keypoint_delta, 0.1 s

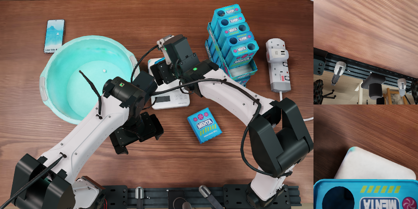R 20 795 392, -32 79 53, 87 1 50, 88. L -57 764 125, 15 94 -31, 90 0 43, 88. Camera 903, -2 95 30, 100 2 0

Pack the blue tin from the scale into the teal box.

R500500500535500520465499480 L500500500504500502496500498
